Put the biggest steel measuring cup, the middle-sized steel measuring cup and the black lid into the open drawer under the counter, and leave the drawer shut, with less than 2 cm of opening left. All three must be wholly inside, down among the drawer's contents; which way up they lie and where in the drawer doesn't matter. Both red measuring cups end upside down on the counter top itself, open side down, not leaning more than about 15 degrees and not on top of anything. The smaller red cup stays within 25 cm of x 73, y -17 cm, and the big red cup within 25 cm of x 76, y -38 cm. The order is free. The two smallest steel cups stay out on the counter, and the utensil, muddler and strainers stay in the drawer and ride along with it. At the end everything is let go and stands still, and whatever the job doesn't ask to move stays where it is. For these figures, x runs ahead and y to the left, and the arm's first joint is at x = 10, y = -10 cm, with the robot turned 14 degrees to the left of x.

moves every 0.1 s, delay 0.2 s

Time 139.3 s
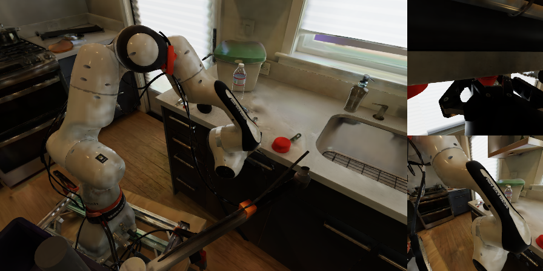C540 R555659454540513591409499541059e458552396

R502496501502499498525
R502495501502499498519e502503503
R502495501502499498510
R502495501503499498500
R502495501502499498500
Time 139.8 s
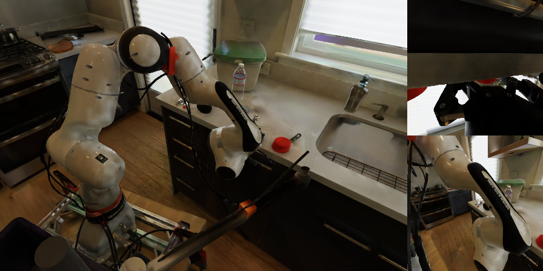C540 R555659454540513591409499541084e459553397

R501495502502499498500
R501494502502498498500
R501494502502498498500
R501494502502498498500
R501494502502498498500
R501494502502498498500
R495493487502499498500
R489493473
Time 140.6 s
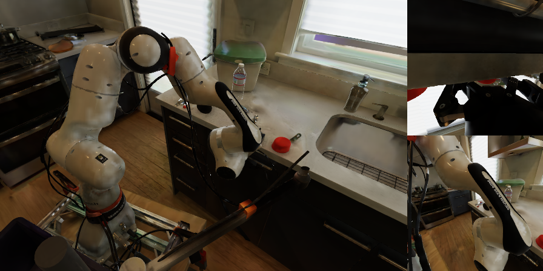C540 R555659454540512591409499540084e459553397

R479483453
R469473440
R472453452
R476435469e458452439
R480435488503500500500
